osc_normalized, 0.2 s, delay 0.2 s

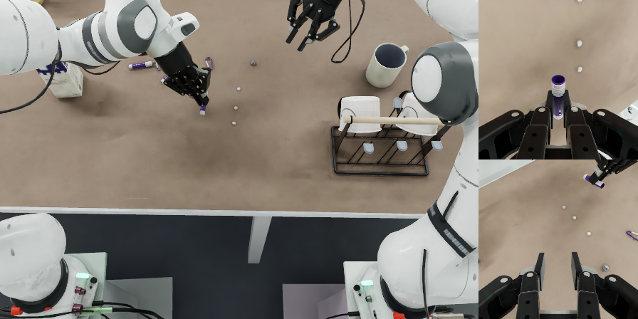R 541 -161 147, -57 49 -65, 66 75 -1, 33. L 423 65 70, -30 -44 -85, -18 -85 50, 12. Camera -146 -27 998, 40 0 -91, 2 -100 1

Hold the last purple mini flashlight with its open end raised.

[0.000, 0.000, 0.000, 0.000, 0.000, 0.000, 0.26, 0.000, 0.003, 0.034, -0.134, -0.142, -0.117, 1.00]
